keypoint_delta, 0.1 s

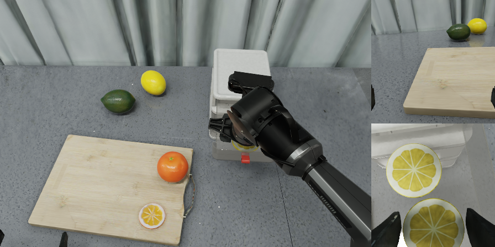R 127 523 383, 13 88 45, 98 -4 -21, 57. L -280 576 189, -2 13 99, 100 8 0, 106. Camera 653, 0 78 62, 100 0 0

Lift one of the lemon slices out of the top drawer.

R502486495508494509499494510
